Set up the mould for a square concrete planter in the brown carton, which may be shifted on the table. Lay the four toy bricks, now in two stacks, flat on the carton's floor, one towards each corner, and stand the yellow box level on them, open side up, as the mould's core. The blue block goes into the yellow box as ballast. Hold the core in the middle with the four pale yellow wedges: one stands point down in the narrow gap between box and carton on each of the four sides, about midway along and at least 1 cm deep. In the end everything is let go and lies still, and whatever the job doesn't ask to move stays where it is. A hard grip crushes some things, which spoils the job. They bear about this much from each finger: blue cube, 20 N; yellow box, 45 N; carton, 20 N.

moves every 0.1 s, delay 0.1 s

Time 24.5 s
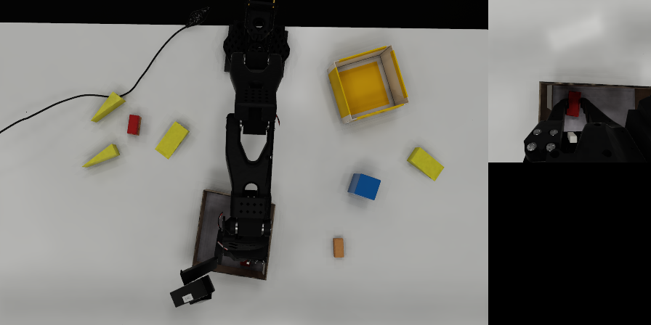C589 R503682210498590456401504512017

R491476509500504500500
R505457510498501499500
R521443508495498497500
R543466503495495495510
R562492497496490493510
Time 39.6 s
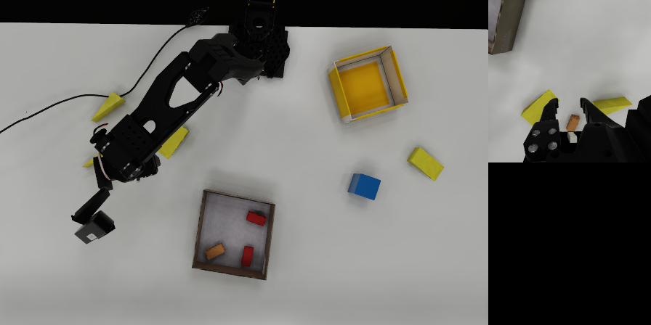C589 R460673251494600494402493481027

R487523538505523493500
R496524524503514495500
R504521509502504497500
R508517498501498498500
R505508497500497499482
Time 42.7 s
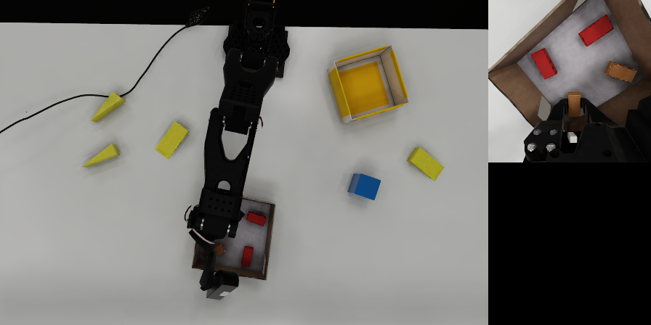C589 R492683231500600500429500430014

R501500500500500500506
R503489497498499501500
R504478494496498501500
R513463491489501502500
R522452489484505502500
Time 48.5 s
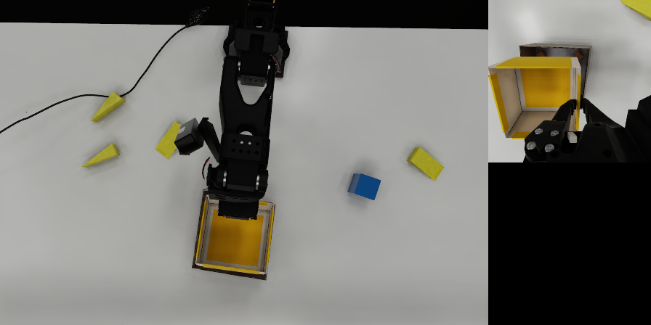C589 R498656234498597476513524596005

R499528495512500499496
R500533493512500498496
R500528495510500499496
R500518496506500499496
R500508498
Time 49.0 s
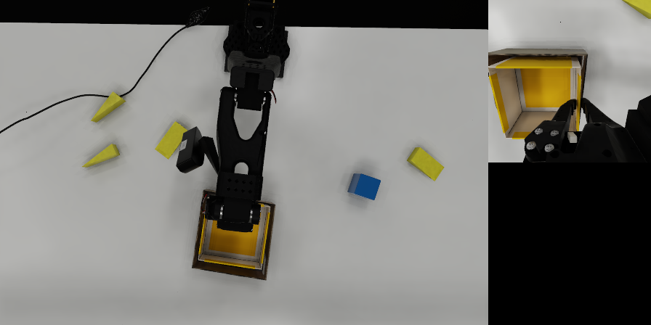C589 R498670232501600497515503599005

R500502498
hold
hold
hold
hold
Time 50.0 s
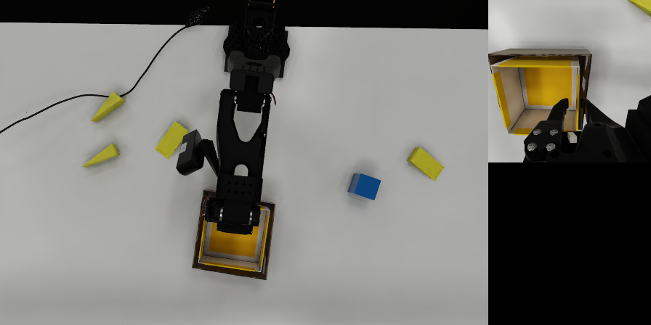C589 R498668232500600493515506599014

R548480496491501497500
R564493500497500496534
R566503505501502496534
R552506508503501497523
R535506508503500498506
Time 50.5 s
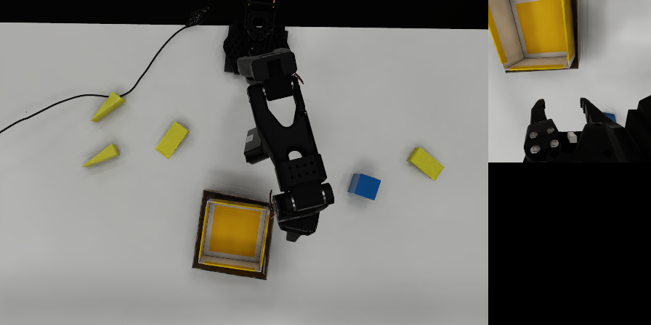C589 R522662231506598483524515596045

R517503506
R506502504
R501502502
R500502502
R500502502
R500502502
R500502502
R500502502
hold
R518504506500501499500
R536508510499503496500
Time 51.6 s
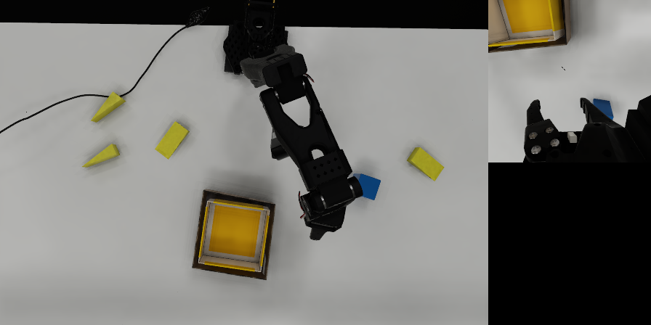C589 R529663233508598484525514596048

R545517520501502497500
R543523527503502498500
R531524522503502498500
R520523515
R506519503501503500500
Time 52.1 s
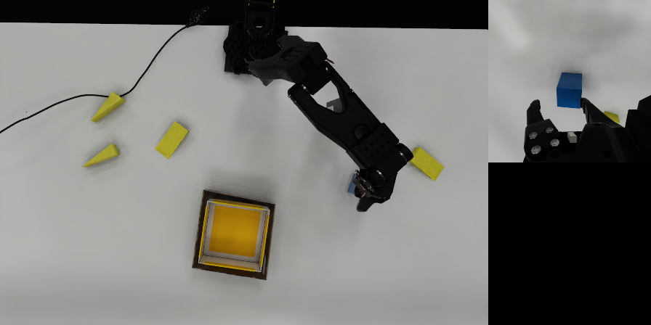C589 R549672242513598486531509595048

R498516495500504500500
R497508495500503500485
R500502499500500500485
R500500499500500500485
R500500500500501500493
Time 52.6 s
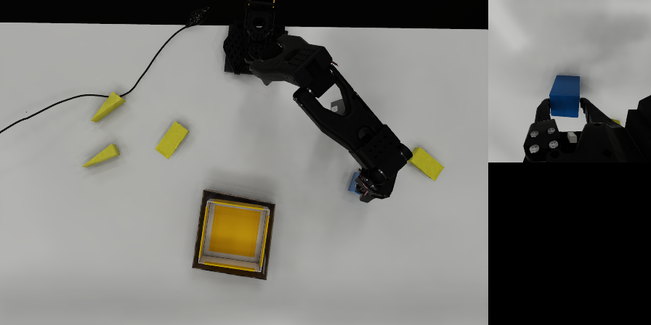C589 R550677242513598487532509594035

R500500500500500500494
R500500499500500500495
R499500499500501500495
R499500499500500500505
R499484498499501499500
R498469496498503498500
R484458483494515494500
R468455471492527492500
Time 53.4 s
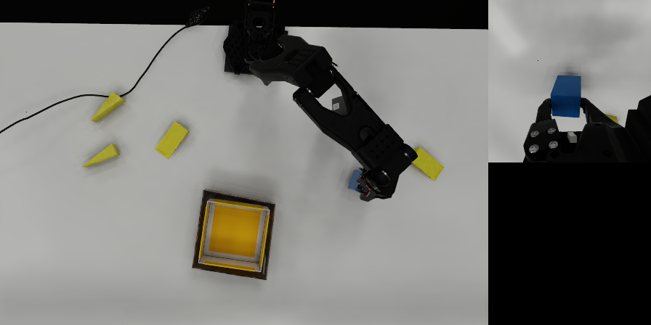C589 R548672242512599488536507593034

R455461467491534491500
R449469467490537491500
R442474473491539492500
R440476478490538493500
R437485484493539494500
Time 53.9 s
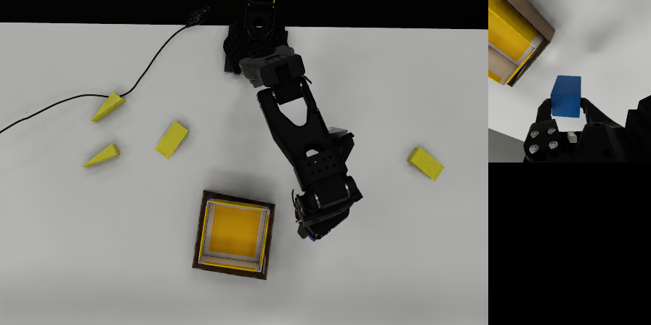C589 R527658228511595471581508558034

R435493488495539495500
R448512492503530497500
R462530494510522498500
R481538498513511498500
R493533500511504499500
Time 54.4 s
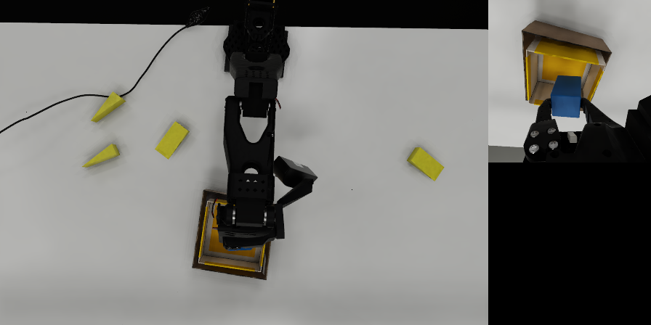C589 R499661222499595469600503505034

R499523500507501499500
R499517500505501499500
R499505499
hold
hold
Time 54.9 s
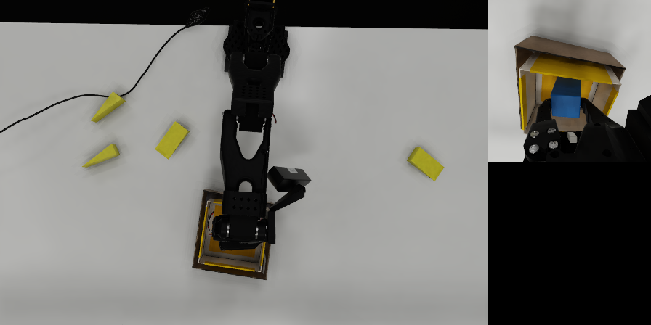C589 R498672223499598482600501501034

hold
hold
R500500499500500500514
R500500500500500500509
R505486502497498500506
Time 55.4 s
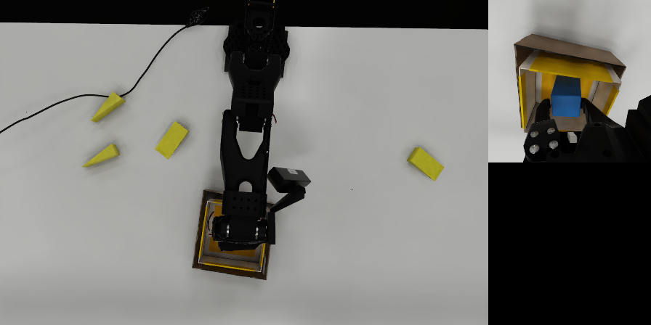C589 R498672222499598481600501501040

R509472504494497500500
R530469505493490500500
R548475506494483499500
R562495510501478499500
R564509513505478500500
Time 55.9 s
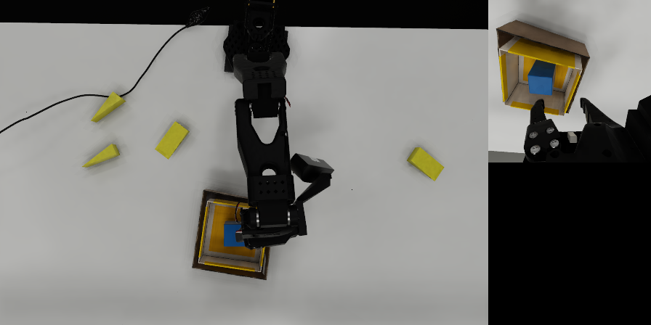C589 R507662223502596473599501512043

R566517519507477501500
R564518521505477501500
R560516524501477500500
R557515525499478499500
R541512522500484500500
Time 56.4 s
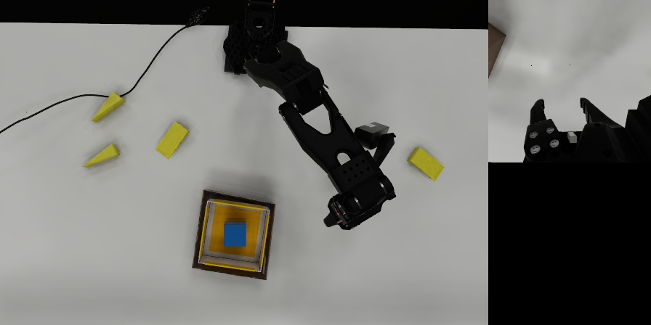C589 R542668233513597480585499552043

R530510517500489500500
R515505508500494500500
R506501503
hold
hold
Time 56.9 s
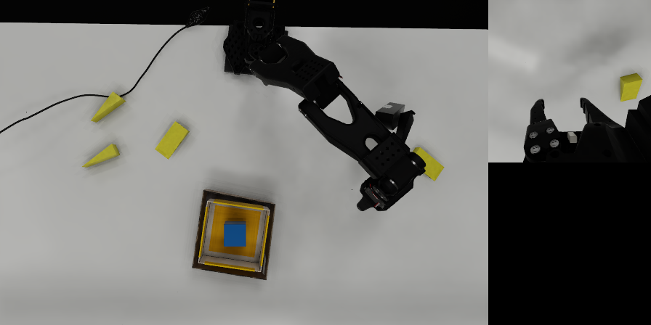C589 R553671238516597483578498563043

hold
R516506511499494499500
R531511521498488498500
R541516534498483497500
R542520539499481497500
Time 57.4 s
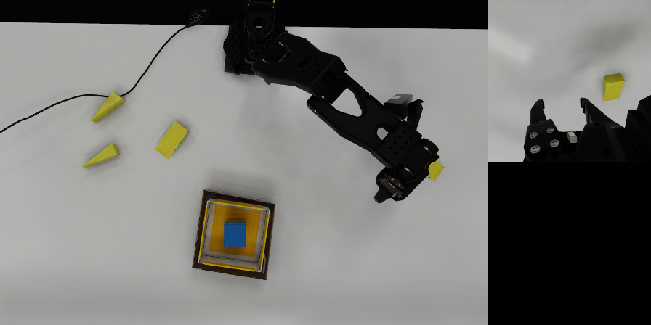C589 R562673243522596482570497571043

R532522531499486498500
R521523520500491499500
R509517503499498498500
R503513491499503498500
R500508493500502500474
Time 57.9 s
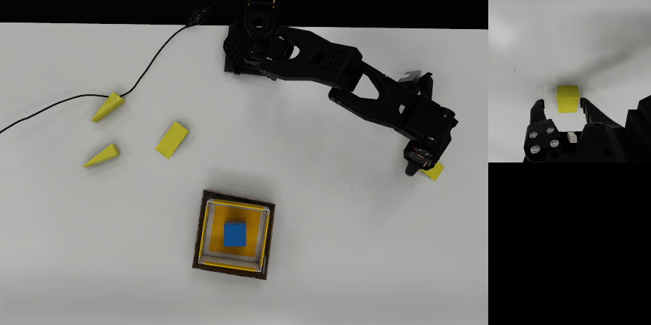C589 R574682253529594484557496582043

R501504501500499501474
R501499501500499500483
R500500501500500500492
R500500500500500500492
R499501500500500500492
R497483498498498500475
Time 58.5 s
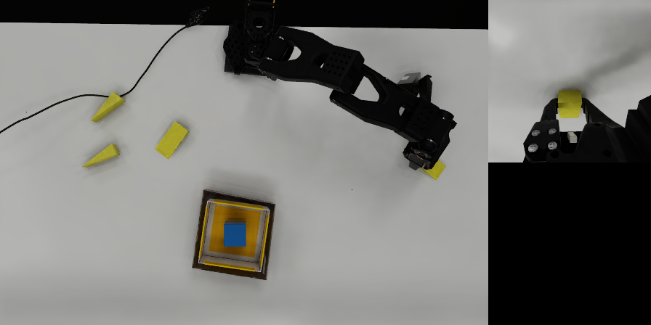C589 R575684252529594484557496582026

R495464496497495499490
R483454483491487499490
R473451468485480499490
R460461462481476504490
R456470462478473507490
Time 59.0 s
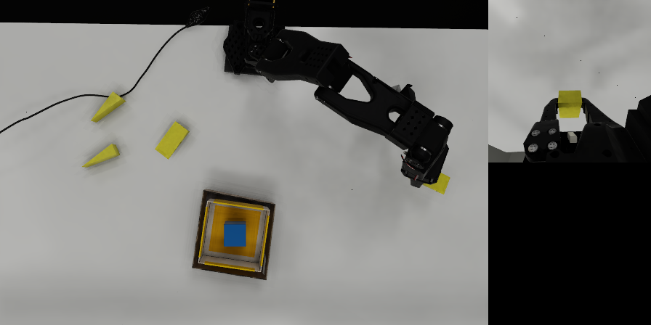C589 R566667244531592476536512593026

R450475463476473510490
R448478465474472514490
R444483466474472519490
R444485467473473523490
R444488469475474528490
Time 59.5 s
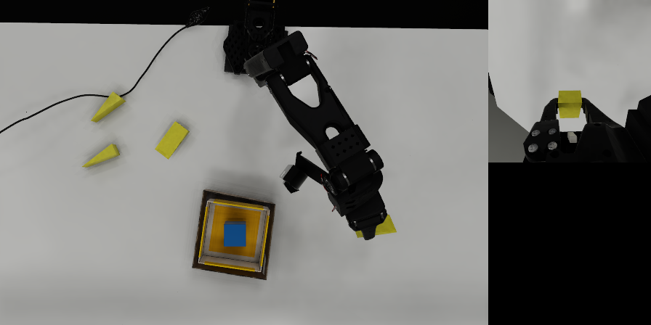C589 R543657227528585454481551584026

R442489469476476532490
R440492470479478535490
R439494472481480538490
R439497478485483538490
R440499483489487538490
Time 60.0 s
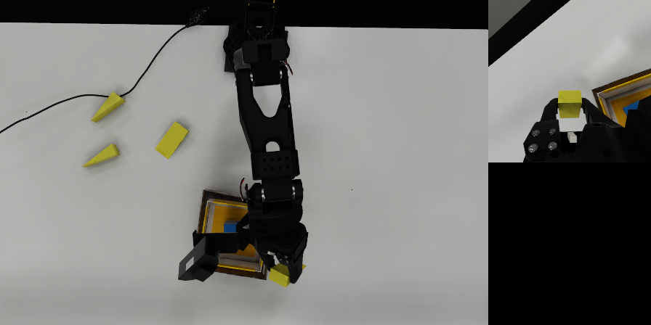C589 R510651210504568427414539532026

R454504490493491528490
R469509496497495519490
R486507500500498509490
R495506501
R499503501
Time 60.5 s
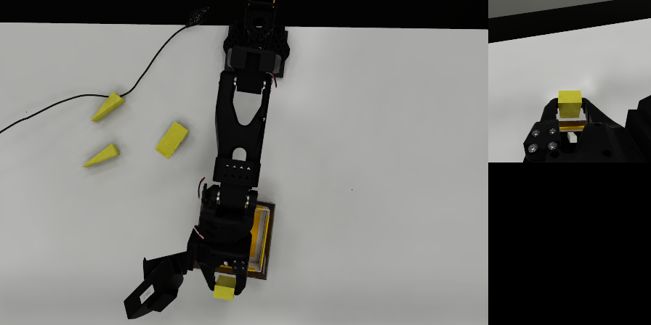C589 R493652206488558420402506518026

R499503501
R499502501
R499502501
hold
hold
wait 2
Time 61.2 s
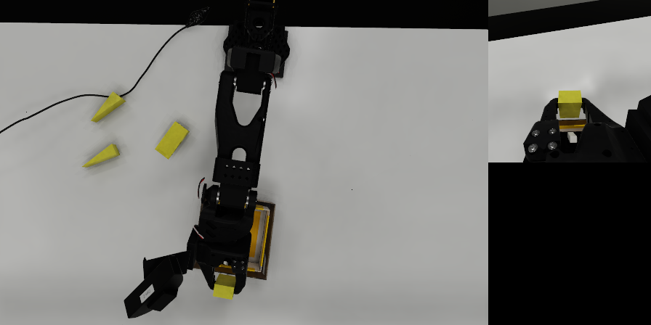C589 R493653206488559420402506519026

hold
R501502501498500501490
R501504503497500501490
R501512503
R501514502500500500490
R501517502
R501518502502500500490
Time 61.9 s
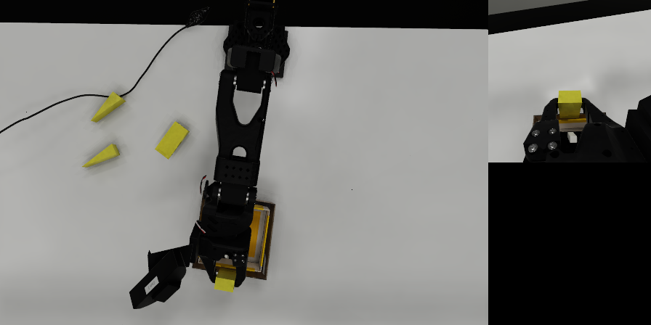C589 R493659207488559420402506519026

R501515502
R501514502
R501508502
R501503501
hold
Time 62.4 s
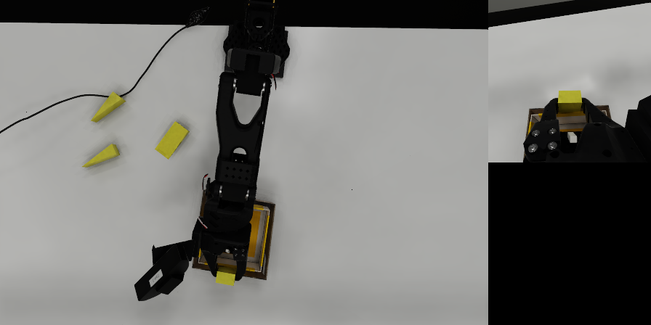C589 R494664207488559420402506519026

hold
R501500500500500500514
R500500500500500500511
R499486504499501500509
R498471507
R487471509499514488500
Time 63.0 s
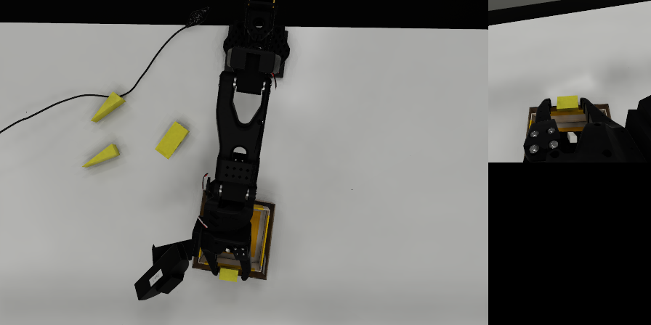C589 R494663209488561422402506519035

R477476509498527476500
R471489511499535471500
R470496511498537470500
R470502513498539470500
R470504514497540471500
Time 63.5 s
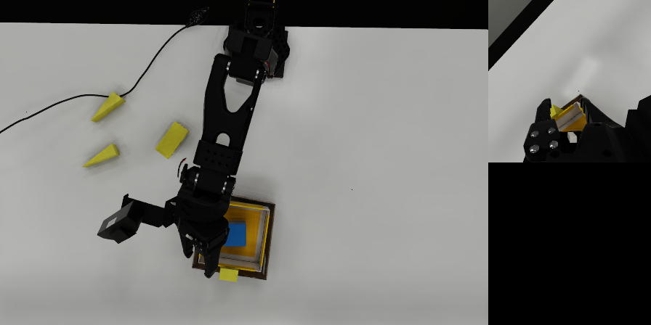C589 R481658215479569431438545564035

R471505516496540472500
R472505518496541473500
R473506520496541473500
R474505520495542474500
R477506521494543476500
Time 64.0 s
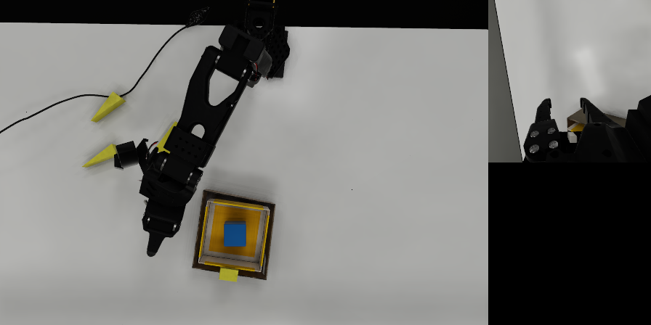C589 R468660223471576442515563576035

R478506523493543477500
R480507523494542479500
R482508524495541480500
R487506518496531485500
R491503513497522490500
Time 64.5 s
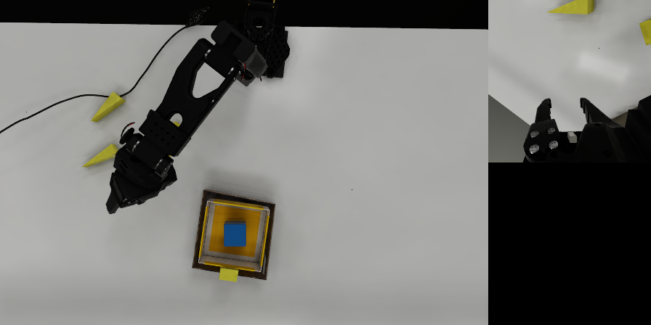C589 R456664235467584458586546523035

R496501506498511495500
R498500502500503499500
hold
hold
R496501507498513495500
R493501514496525489500
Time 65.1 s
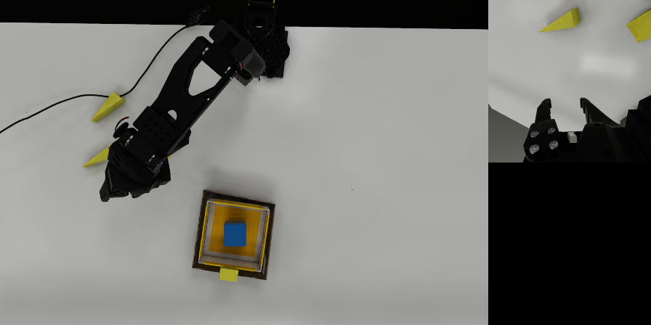C589 R455664238467586461592539507035

R490501522494536486500
R488501525493543484500
R489503526493544484500
R490504525493543486500
R492519522495539487500
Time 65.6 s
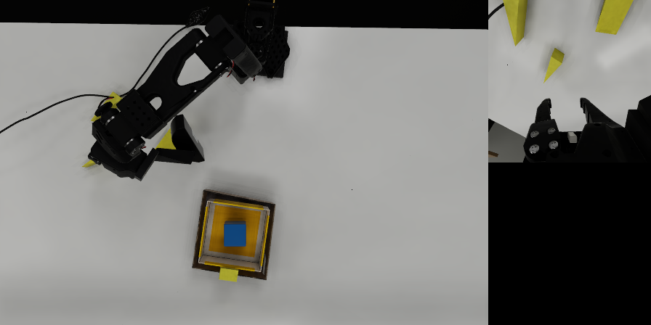C589 R450666248468590471584513447035

R491531517495534490500
R494536510498519494500
R496533505501507497500
R494522500500503499500
R493513499499502500500
